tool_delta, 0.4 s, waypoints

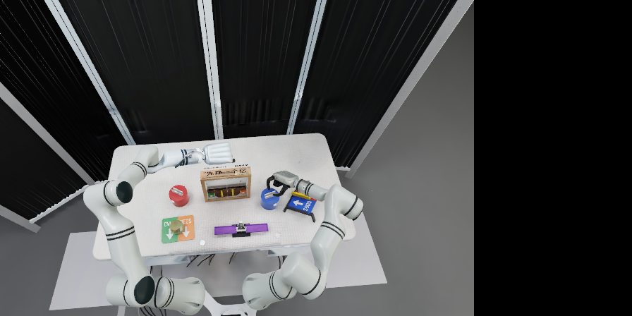R 142 1118 553, -67 59 -44, -55 -1 83, 27, tips -16 97 110, -32 120 134, -29 87 77, -41 86 60, -60 81 54. L -65 914 585, 12 99 6, 99 -12 6, 0, tips 13 98 101, 39 103 131, 36 84 80, 49 85 63, 64 81 53. Camera 1233, -1 83 55, 100 1 0

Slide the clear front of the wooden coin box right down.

R500500500500500500505t500500499i500499500l500500500 L499498512500499499500i500500500l500500500
